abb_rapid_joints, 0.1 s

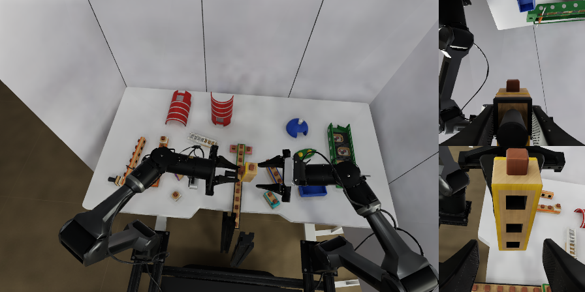R joints 25 59 -56 60 61 -86, 154 -52 303, 9 90 -42, 99 -2 17, 54. L joints -30 64 -52 -70 56 -83, 160 23 286, 4 -94 -34, 99 -2 16, 30. Camera -149 49 993, 49 3 -87, 7 -100 1
T_ROB_R: MoveAbsJ [24.9,59.4,-55.7,60.1,61.4,-85.8], vmax, fine, tool0;
T_ROB_R: g_MoveTo 54.3;
T_ROB_L: MoveAbsJ [-30.3,63.9,-52.2,-70.4,56.3,-82.9], vmax, fine, tool0;
T_ROB_L: g_MoveTo 30.5;

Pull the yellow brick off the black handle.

T_ROB_R: MoveAbsJ [32.3,62.6,-54.9,59.6,53.3,-84.2], vmax, fine, tool0;
T_ROB_R: g_MoveTo 55.7;
T_ROB_L: g_MoveTo 0.0;
